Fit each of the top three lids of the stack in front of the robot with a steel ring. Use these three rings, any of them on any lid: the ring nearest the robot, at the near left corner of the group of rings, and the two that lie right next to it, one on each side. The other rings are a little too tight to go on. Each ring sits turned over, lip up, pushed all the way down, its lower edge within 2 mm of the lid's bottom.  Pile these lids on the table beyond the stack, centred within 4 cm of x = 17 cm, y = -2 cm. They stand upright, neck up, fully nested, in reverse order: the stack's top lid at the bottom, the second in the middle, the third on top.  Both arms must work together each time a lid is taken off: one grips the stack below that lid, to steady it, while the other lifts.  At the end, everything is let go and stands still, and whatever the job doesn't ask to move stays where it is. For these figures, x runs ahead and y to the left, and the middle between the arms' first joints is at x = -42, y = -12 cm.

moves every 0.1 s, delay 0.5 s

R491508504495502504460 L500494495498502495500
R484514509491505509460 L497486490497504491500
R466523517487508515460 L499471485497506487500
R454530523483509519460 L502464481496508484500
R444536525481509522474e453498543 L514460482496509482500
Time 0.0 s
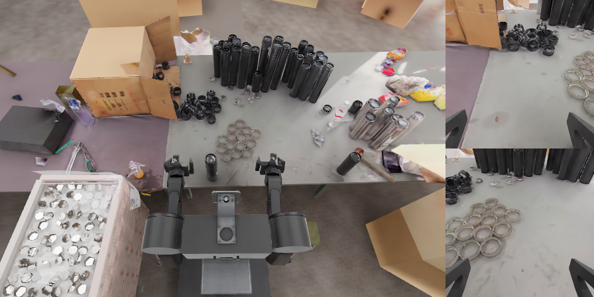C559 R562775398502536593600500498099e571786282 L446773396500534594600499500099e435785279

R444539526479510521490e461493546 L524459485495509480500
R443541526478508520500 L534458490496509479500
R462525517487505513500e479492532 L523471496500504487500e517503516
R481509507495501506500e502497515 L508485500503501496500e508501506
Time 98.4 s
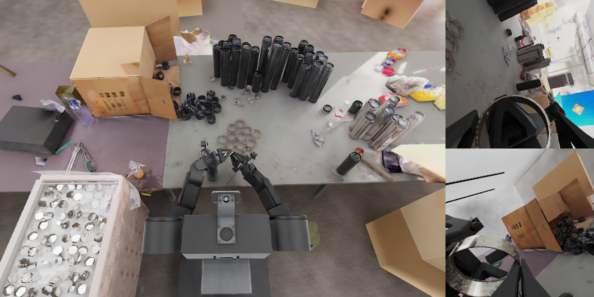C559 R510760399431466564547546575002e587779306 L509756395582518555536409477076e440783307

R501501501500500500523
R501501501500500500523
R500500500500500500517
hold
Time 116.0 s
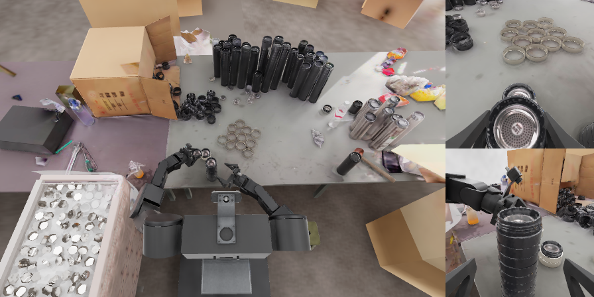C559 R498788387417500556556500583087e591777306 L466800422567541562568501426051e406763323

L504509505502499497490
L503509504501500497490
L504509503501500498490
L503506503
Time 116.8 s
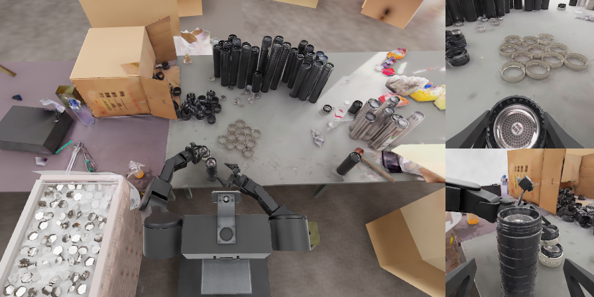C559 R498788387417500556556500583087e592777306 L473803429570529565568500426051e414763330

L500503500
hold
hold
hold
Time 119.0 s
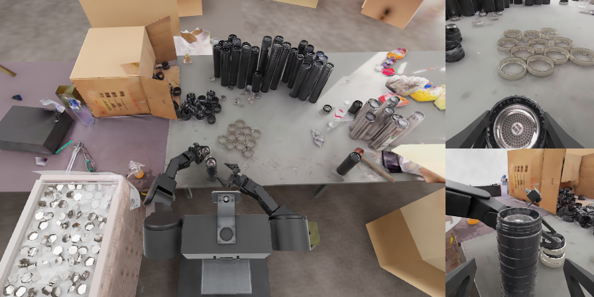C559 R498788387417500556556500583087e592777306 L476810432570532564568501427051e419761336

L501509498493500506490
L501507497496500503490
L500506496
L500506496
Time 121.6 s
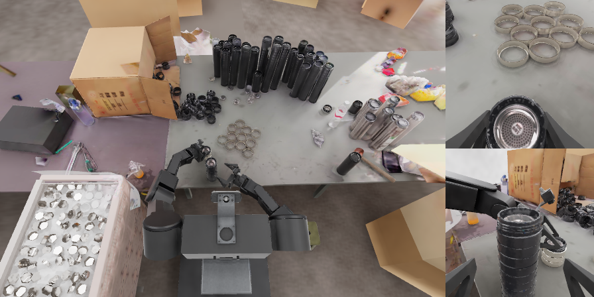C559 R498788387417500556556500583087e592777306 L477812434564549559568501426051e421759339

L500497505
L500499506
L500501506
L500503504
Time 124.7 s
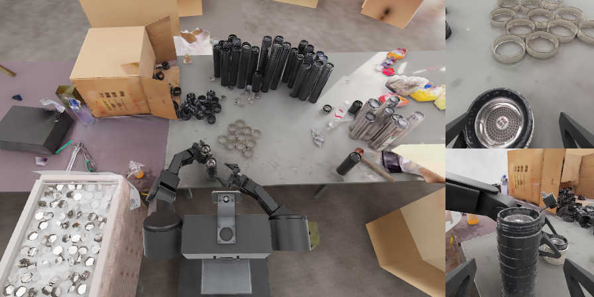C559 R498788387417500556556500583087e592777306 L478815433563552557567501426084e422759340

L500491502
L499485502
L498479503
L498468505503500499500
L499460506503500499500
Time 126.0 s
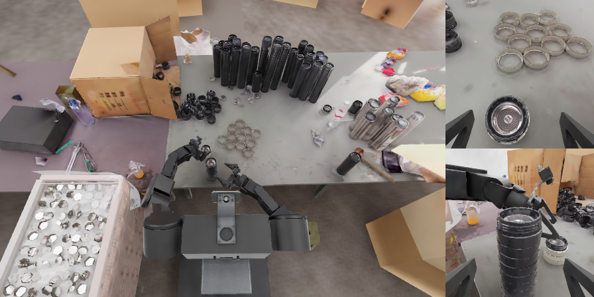C559 R498788387417500556556500583087e592777306 L474800429564552557568498426085e415761332

L501493502
L500494503
L500493503
L500493503
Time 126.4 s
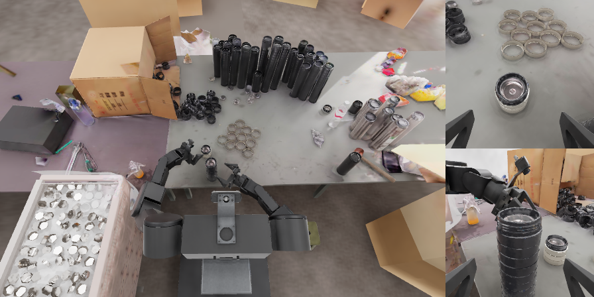C559 R498788387417500556556500583087e592777306 L465796421563552557568499426085e407762324

L500494503
L500495503
L500497502
L500498501
L500498501
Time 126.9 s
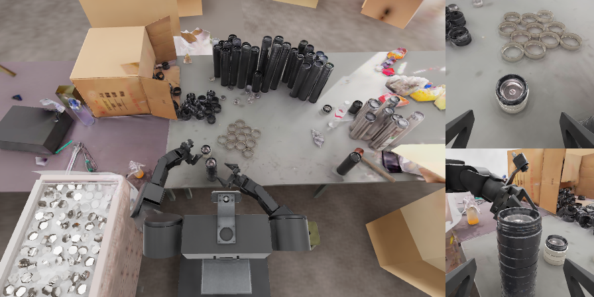C559 R498788387417500556556500583087e592777306 L465794421564551558567499426085e406762323

hold
hold
hold
hold
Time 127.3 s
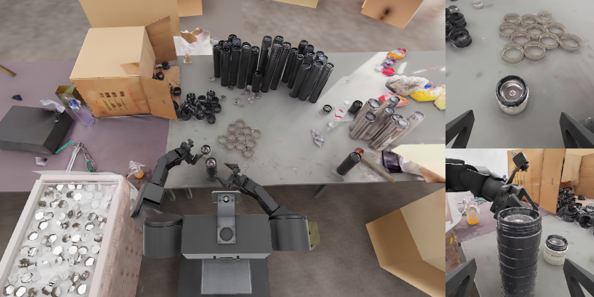C559 R498788387417500556556500583087e592777306 L465794421564551558567500426085e406762323

hold
hold
hold
hold
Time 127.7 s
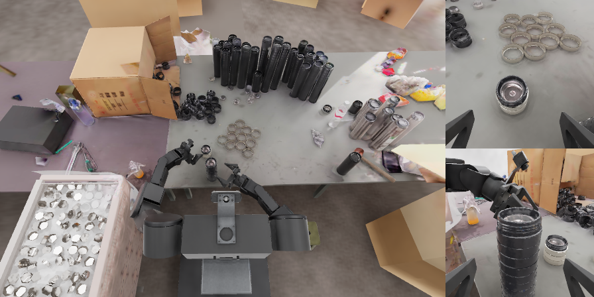C559 R498788387417500556556500583087e592777306 L465794421564551558567500426085e406762323

hold
hold
hold
hold
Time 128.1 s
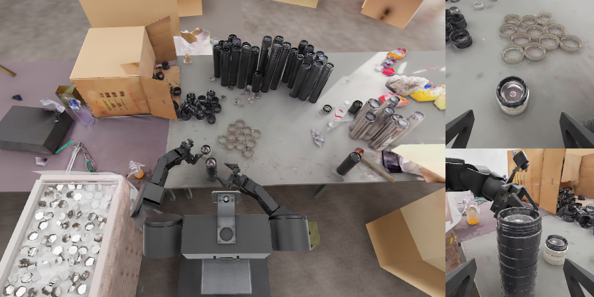C559 R498788387417500556556500583087e592777306 L465794421564551558567500426085e406762323

done
